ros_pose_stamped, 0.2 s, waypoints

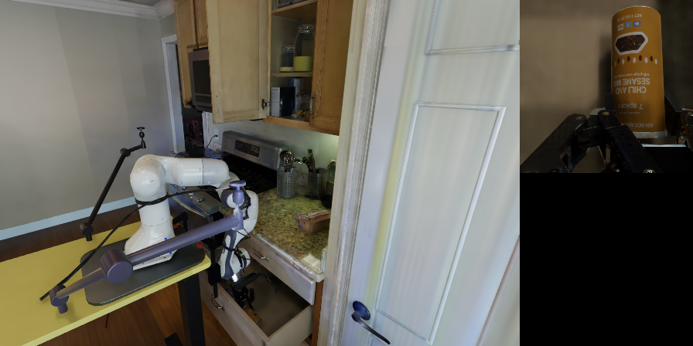R 329 -158 -378, 4 -54 -84, -100 -4 -3, 47. Camera -232 -983 725, 57 74 -34, 79 -61 0
pose: {position: {x: 0.3289, y: -0.1576, z: -0.3783}, orientation: {x: 0.688, y: -0.668, z: 0.214, w: 0.186}}
gripper: {position: 0.0467}

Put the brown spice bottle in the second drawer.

pose: {position: {x: 0.3216, y: -0.1428, z: -0.3809}, orientation: {x: 0.693, y: -0.673, z: 0.185, w: 0.181}}
gripper: {position: 0.0062}
